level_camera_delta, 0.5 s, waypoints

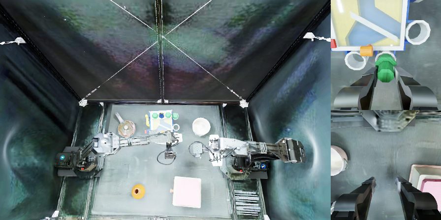R 244 1006 196, 1 100 0, -2 0 -100, 33. L 7 1096 317, -2 97 26, 100 0 6, 23. Camera 1241, -1 91 41, 100 1 0

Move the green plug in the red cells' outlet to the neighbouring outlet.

R500500500500500500501 L499510504500500499477
